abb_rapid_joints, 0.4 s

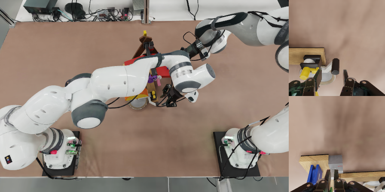R joints 12 27 10 -119 58 138 54, 517 -194 90, -11 64 -76, -99 -17 0, 7. L joints -64 61 -18 -50 18 81 1, 224 -83 110, -7 48 -87, -98 -21 -4, 42. Camera -53 19 934, 35 1 -94, 0 -100 -1
T_ROB_R: MoveAbsJ [11.6,26.6,10.1,-118.6,58.5,138.5,54.4], vmax, fine, tool0;
T_ROB_R: g_MoveTo 6.9;
T_ROB_L: MoveAbsJ [-64.4,60.9,-17.7,-49.6,18.1,81.0,1.1], vmax, fine, tool0;
T_ROB_L: g_MoveTo 42.2;

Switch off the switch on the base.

T_ROB_R: MoveAbsJ [12.8,28.5,10.3,-116.5,57.8,138.6,54.8], vmax, fine, tool0;
T_ROB_R: g_MoveTo 7.1;
T_ROB_L: MoveAbsJ [-64.6,61.3,-17.7,-48.4,17.3,79.7,1.9], vmax, fine, tool0;
T_ROB_L: g_MoveTo 42.7;
